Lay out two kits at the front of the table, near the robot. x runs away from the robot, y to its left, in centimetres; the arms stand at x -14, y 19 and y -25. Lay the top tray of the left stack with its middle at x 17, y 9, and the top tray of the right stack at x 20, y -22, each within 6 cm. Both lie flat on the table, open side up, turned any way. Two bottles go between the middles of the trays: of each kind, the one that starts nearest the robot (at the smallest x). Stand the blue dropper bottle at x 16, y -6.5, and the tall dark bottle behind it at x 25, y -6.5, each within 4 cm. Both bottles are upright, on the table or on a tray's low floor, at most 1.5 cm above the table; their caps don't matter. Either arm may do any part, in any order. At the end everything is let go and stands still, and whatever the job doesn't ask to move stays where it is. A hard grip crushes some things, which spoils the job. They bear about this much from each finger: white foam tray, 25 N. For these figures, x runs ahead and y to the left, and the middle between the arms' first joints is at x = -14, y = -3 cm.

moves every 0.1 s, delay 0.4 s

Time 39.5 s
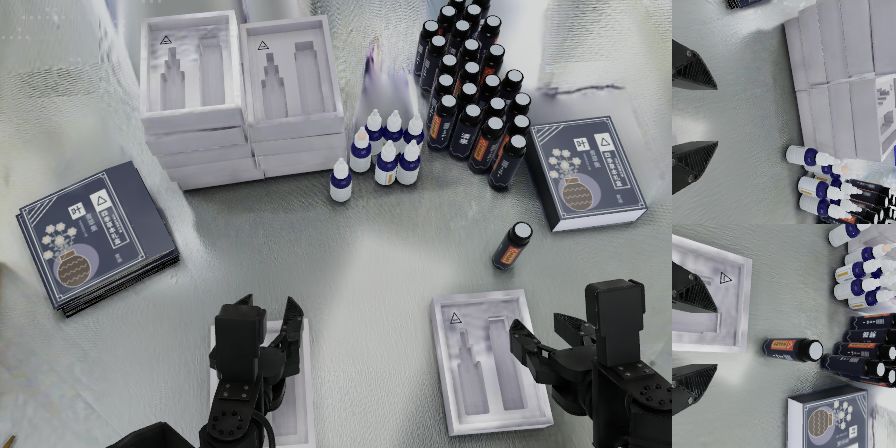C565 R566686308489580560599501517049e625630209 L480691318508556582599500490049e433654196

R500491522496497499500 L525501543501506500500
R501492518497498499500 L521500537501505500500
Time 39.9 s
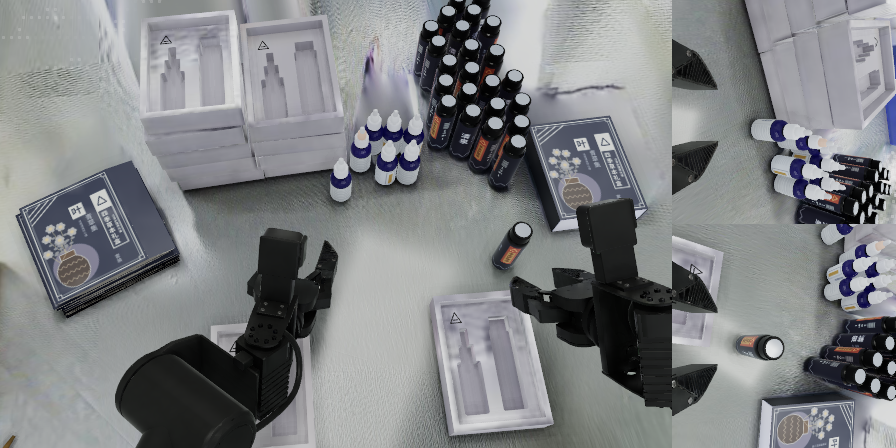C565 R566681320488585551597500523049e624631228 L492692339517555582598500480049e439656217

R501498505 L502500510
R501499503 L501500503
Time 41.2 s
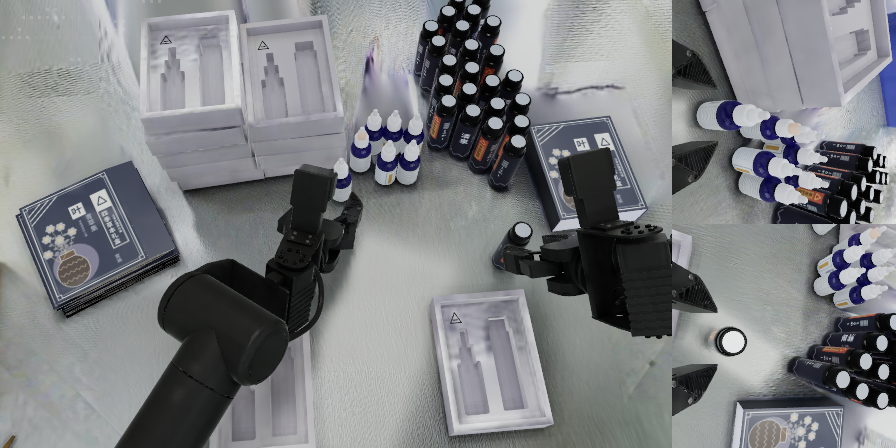C565 R565687331488587548597500525049e619632240 L499698359521555581597499475049e443651237

R499505504500500500471 L502503505501501500471e498495508
R499502501500500500471 L501501502501501500471e495497505
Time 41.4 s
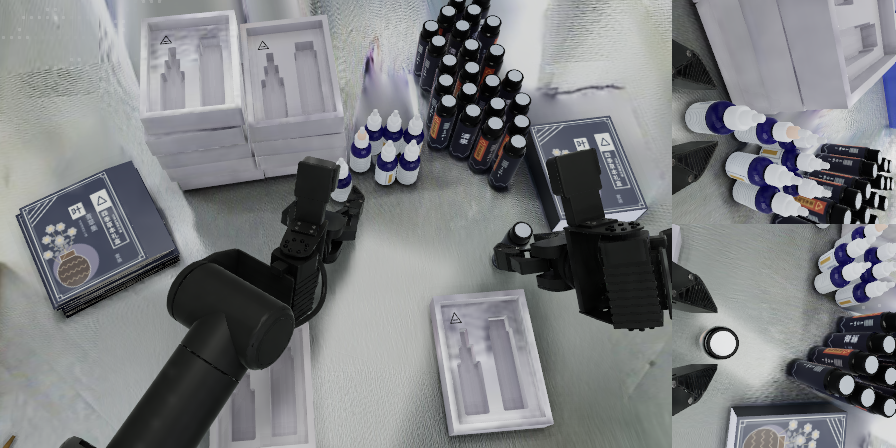C565 R564692334488587547597500525049e617633241 L500701363521555581597500475049e444650241

R500500501501500500478 L498501501500500501477
R499500500501500500491 L500500500500500500490
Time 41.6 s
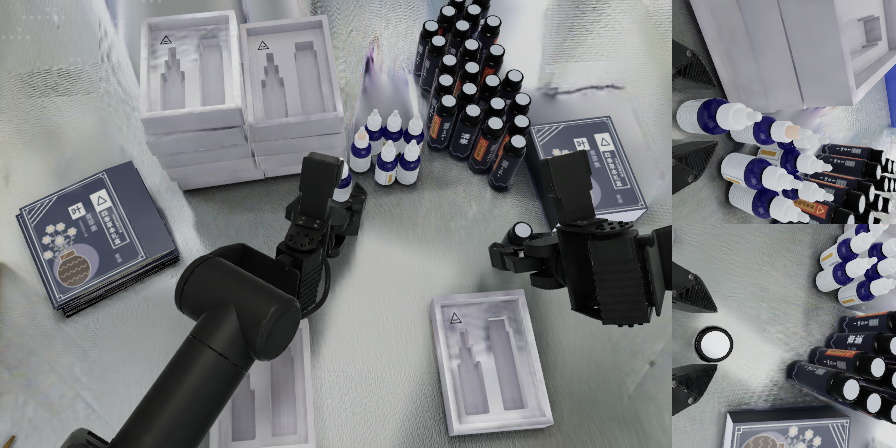C565 R564694335488587547597500525049e616634242 L501703365521555581597500475049e445649243

R499500500500500500491 L500500500500500500490
R500500500500500500491 L500500500500500500490
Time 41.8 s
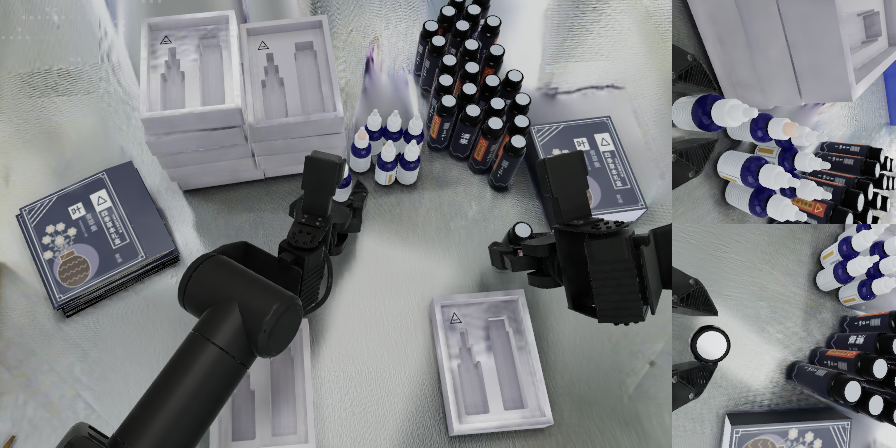C565 R564695335488587547597500525029e616634242 L501703365522554581597500474031e445648244

R500486500 L499492496
R500472500 L498484493
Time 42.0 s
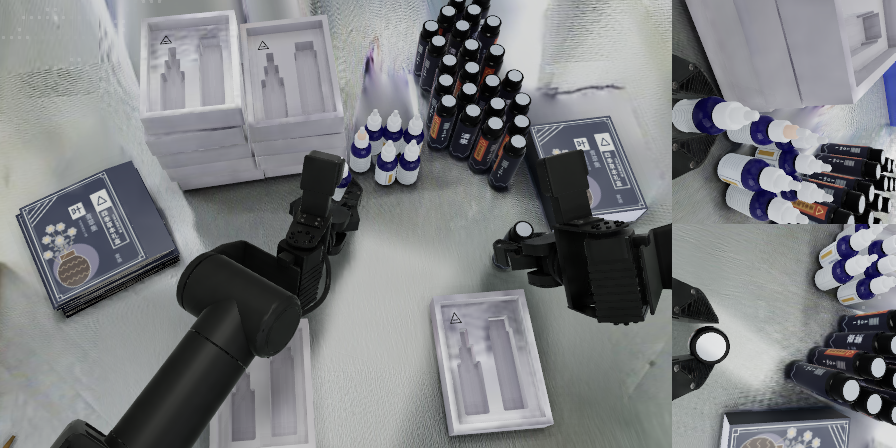C565 R563695335488587548597500525029e616634242 L501703365521554581597500474031e445648244

R501462504 L498480493
R502463505 L498481492
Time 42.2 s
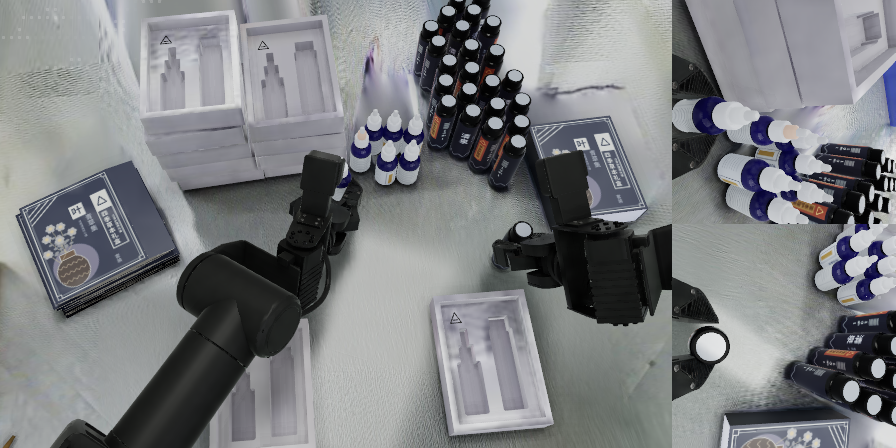C565 R563695335488587548597500525029e616634242 L501703365521554581597500474031e444648244

R501478504 L498489495e489498500
R501491504e504494504 L499496499e492497503
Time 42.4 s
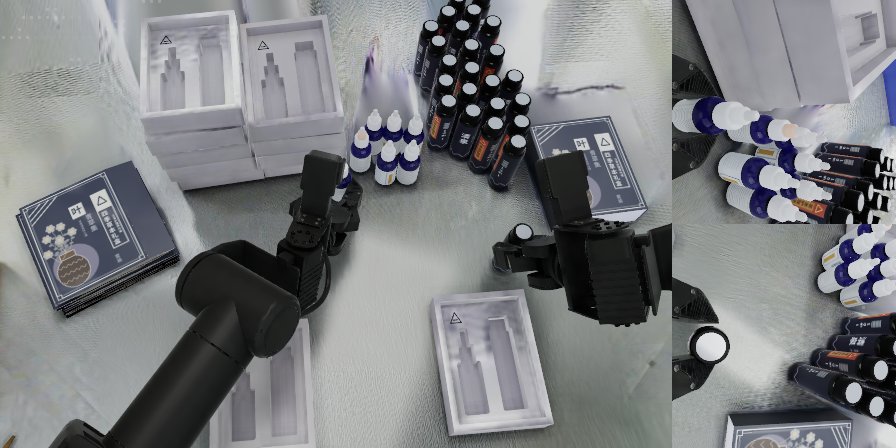C565 R563691334488588546597500525029e616634243 L501700364521555581597501474031e443648243

R501497502e504495502 L499498501
R500498501 L500498501
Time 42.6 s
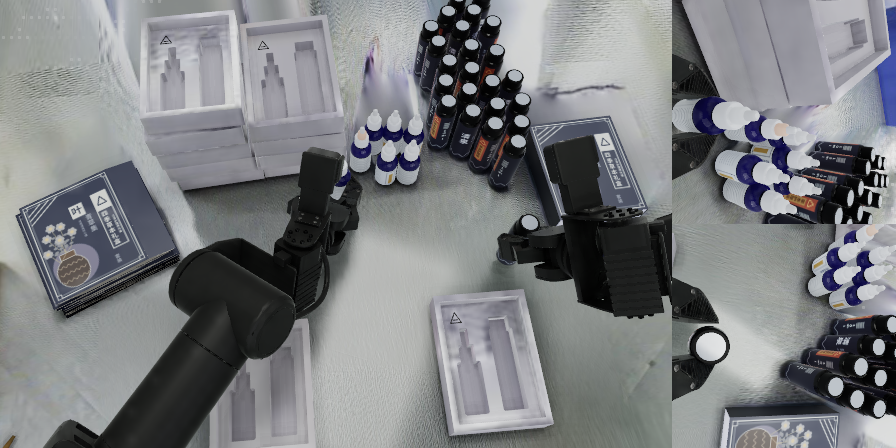C565 R563684334488588547597500525029e617632244 L500696362521555581597501474031e441648242

R499498501 L499498501
L499498501
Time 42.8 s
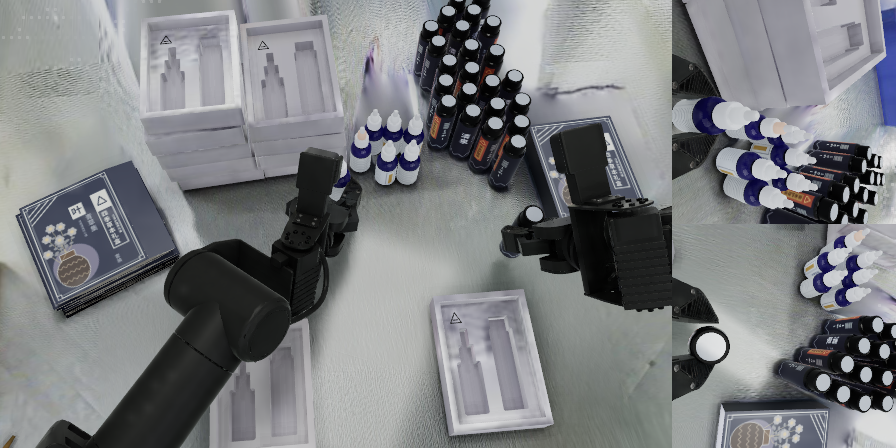C565 R563682335488587547597500525029e617631245 L500696362522555581597500474031e440648242

hold
hold
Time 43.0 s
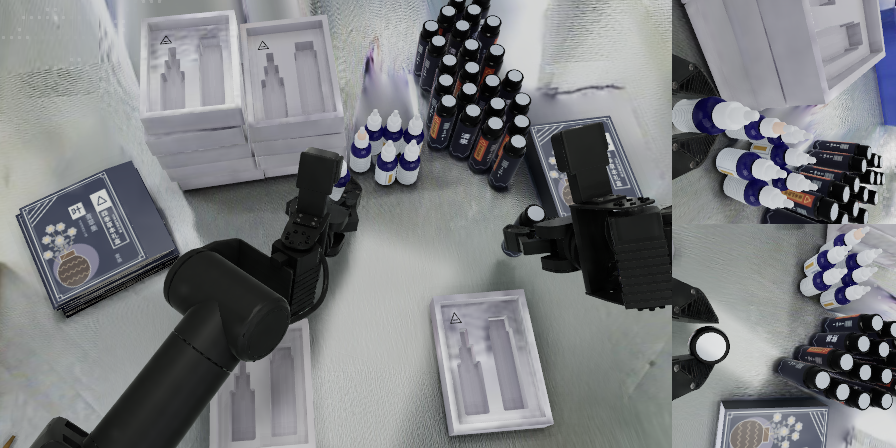C565 R564682335488587548597500525029e618631245 L500696362522555581597500474031e439648243

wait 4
L501499488
L501499477500502500490
L503503457499504500490
L502503446499504500490
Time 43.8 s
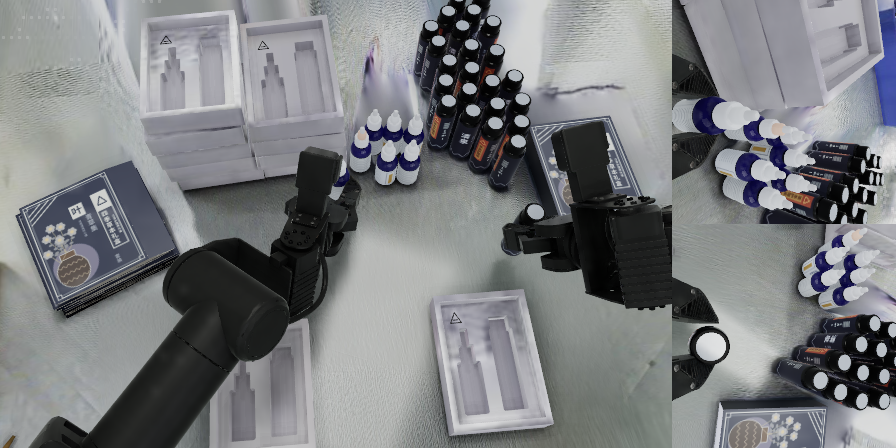C565 R563681335488587548597500525029e618630245 L500695362522555581597500474031e439648242

R489499495500497500490 L506504437499504500490
R478498491500495500490e499499504 L506504435499505500490
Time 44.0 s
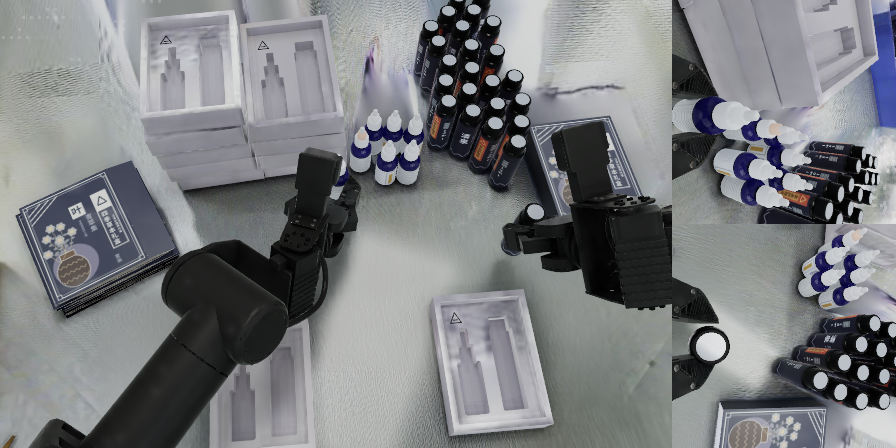C565 R563681335488587548597500525029e618630245 L500694358522554581596500473031e437648239

R461498485500491500490e494502508 L509505433498505500490
R452497481500489500490 L508505435498504500490
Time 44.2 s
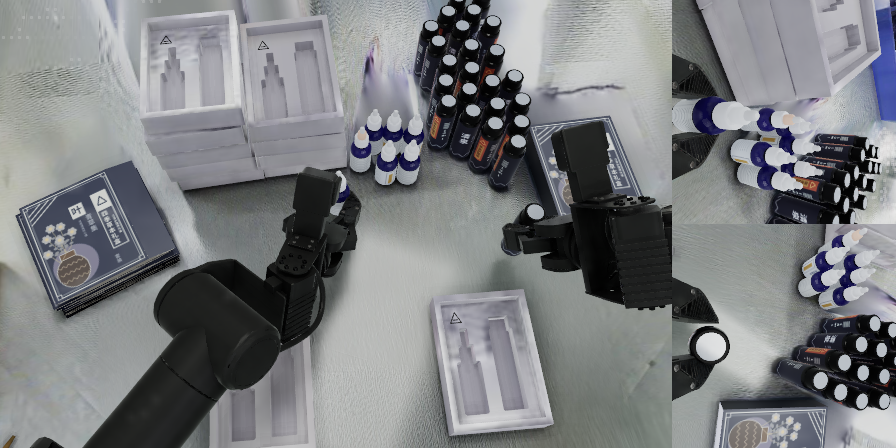C565 R563681335488587548597500525029e618630245 L501693349524554581596501471031e433650233

R443498477500487500490 L512505435499505500490
R441500477500487500490 L512507435499505500490
